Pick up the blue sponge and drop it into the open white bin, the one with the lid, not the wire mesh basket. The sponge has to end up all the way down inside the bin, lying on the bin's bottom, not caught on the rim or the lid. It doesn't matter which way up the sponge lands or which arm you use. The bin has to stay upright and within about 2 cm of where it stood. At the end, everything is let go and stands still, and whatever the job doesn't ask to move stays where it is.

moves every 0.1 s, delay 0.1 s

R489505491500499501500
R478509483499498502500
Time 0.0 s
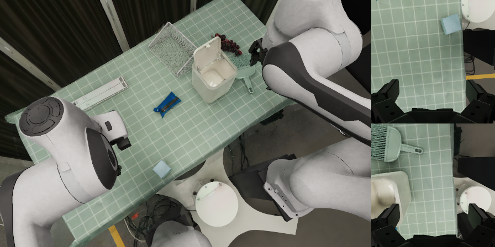C575 R555664334503600500548499412085e612581230 L445668273502600496547496412085e501580172

R468514474498497503500
R462518469498497503500
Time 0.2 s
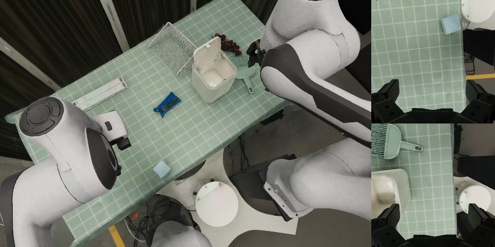C575 R551665331502600500550499414085e613581231 L445668273502600496547496412085e501580172

R460521467498497504500
R471517475499498503500
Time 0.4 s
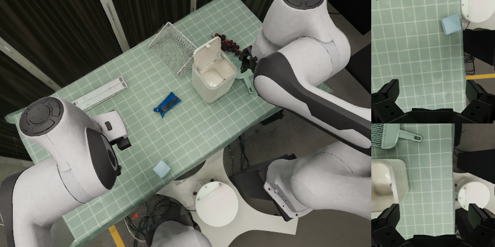C575 R546667327500600499552499415085e613581231 L445668273502600496547496412085e501580172

R472517475499499503500
R470518475499499503500
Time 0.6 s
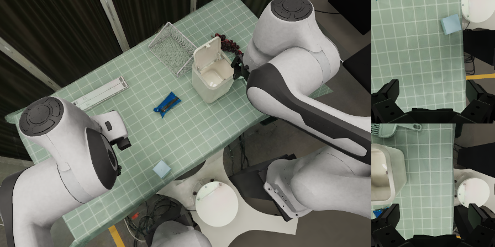C575 R542669323500600498554499416085e614581231 L445668273502600496547496412085e501580172

R465520471498498504500
R472517476498499503500
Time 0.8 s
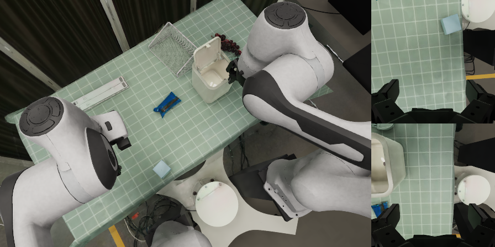C575 R537671320498600498555500417085e614581232 L445668273502600496547496412085e501580172

R471518475498499503500
R469519475498499503500
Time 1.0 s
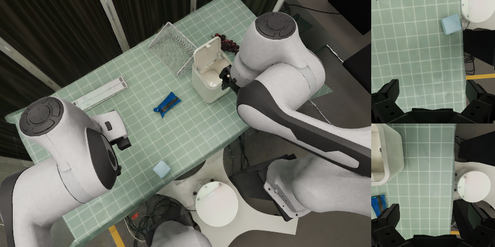C575 R534672317497600497556500417085e615581232 L445668273502600496547496412085e501580172

R465522472497498503500
R471519476498499502500
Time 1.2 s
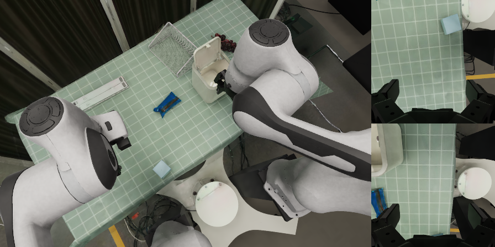C575 R530674314495600497557500418085e614580233 L445668273502600496547496412085e501580172

R471520476497499502500
R469521475497499503500
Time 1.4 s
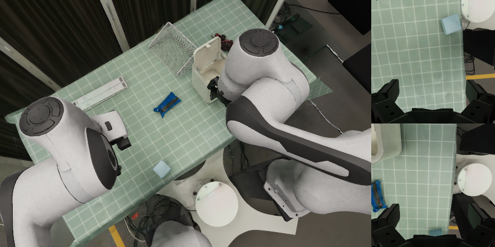C575 R524677309494600496559500419085e614579235 L445668273502600496547496412085e501580172

R465523472497498503500
R472520477498499502500
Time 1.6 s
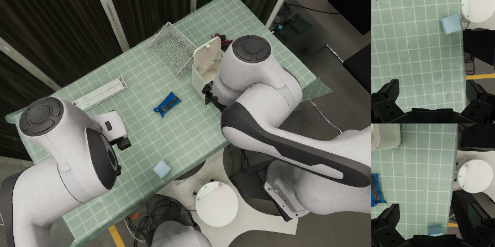C575 R520679306493600495560500420085e612578237 L445668273502600496547496412085e501580172

R471521475497499502500
R469522475497499502500
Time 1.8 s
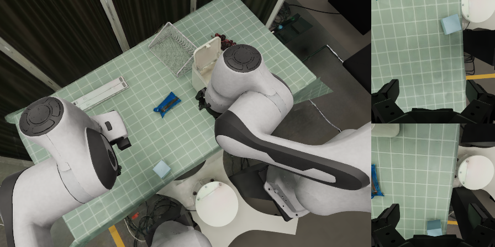C575 R516681302492600494562500421085e611577239 L445668273502600496547496412085e501580172

R465524472497498503500
R472520477497499502500
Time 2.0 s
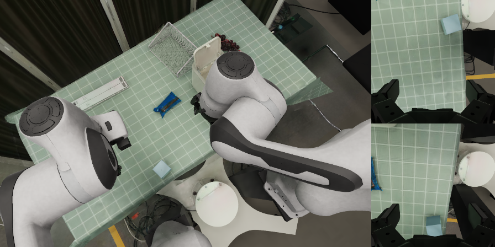C575 R511684299490599493563501422085e609576241 L445668273502600496547496412085e501580172

R471521476497499502500
R468521476496499502500
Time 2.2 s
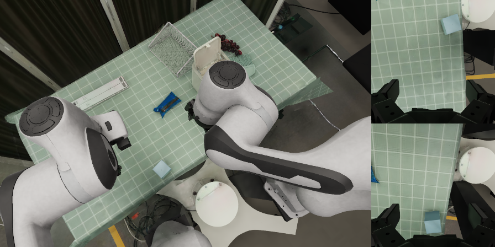C575 R508686296490599493564501423085e607576243 L445668273502600496547496412085e501580172

R463523473496498502500
R469520477497499502500
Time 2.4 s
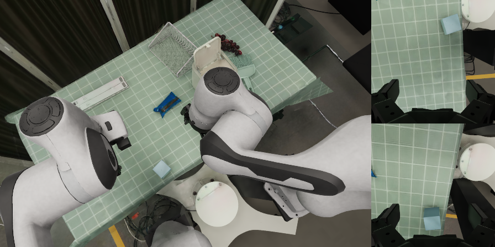C575 R505688293489599492565501424085e605575245 L445668273502600496547496412085e501580172

R468522476496499502500
R467524476496499502500
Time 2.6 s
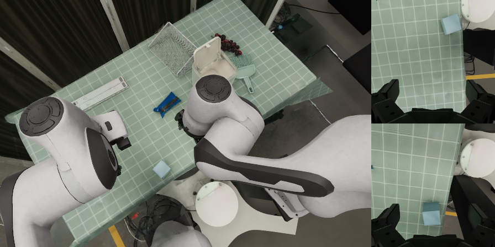C575 R500691290488599491566501425085e602574248 L445668273502600496547496412085e501580172

R463527473496498502500
R470523478496499501500
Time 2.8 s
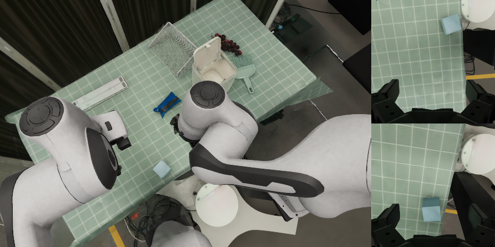C575 R495694286486599490568502426085e597573251 L445668273502600496547496412085e501580172

R469526477496499501500
R468528477496499502500
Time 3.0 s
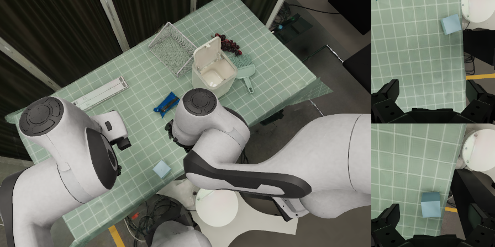C575 R492697283486598488569501428085e593573253 L445668273502600496547496412085e501580172

R465532474496498502500
R472527478496499501500
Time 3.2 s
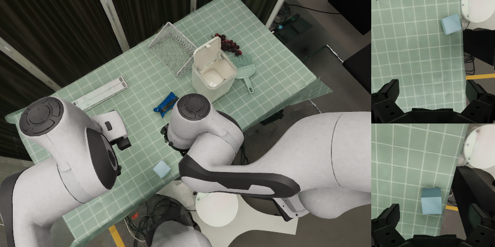C575 R488700280485598488570502429085e588573256 L445668273502600496547496412085e501580172

R474529480495499501500
R477529483495499502500
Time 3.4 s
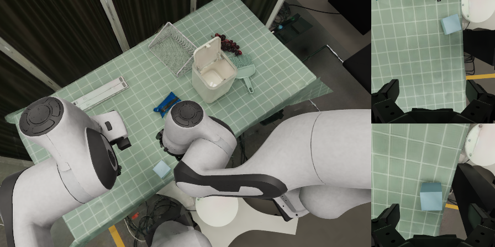C575 R485703277485598487571501430085e585573258 L445668273502600496547496412085e501580172

R479528485496499502500
R481527486496498502500
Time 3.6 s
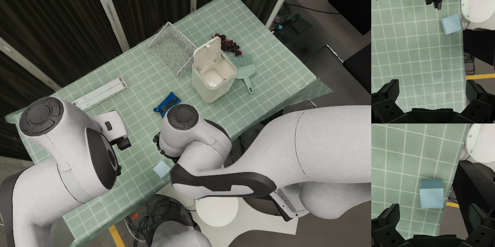C575 R482707275484598485571501430085e579574262 L445668273502600496547496412085e501580172

R485521489497498502500
R488518492497498502500
